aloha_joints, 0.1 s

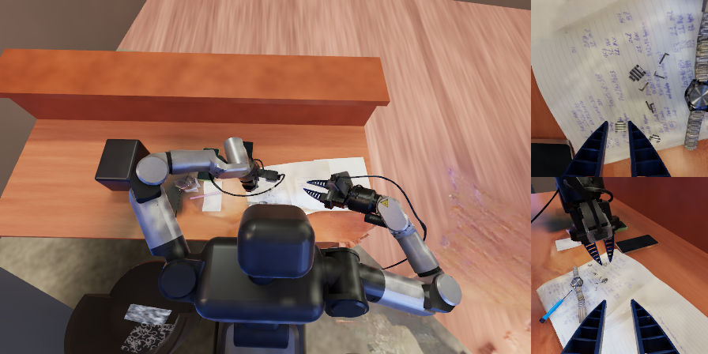R joints 18 -73 -20 -127 51 -48 27, 324 -174 132, 39 84 -37, 91 -42 0, 27. L joints 69 166 82 -104 -76 -56 -66, 377 30 33, 9 -22 -97, -99 8 -11, 22. Camera -33 -3 1025, 40 -1 -91, 2 -100 1
[1.201, 2.906, 1.436, -1.824, -1.320, -0.972, -1.152, 0.21, 0.311, -1.271, -0.353, -2.220, 0.890, -0.835, 0.476, 0.27]

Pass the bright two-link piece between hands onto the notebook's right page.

[1.233, 2.900, 1.466, -1.827, -1.347, -0.990, -1.160, 0.20, 0.311, -1.271, -0.353, -2.220, 0.890, -0.835, 0.476, 0.26]
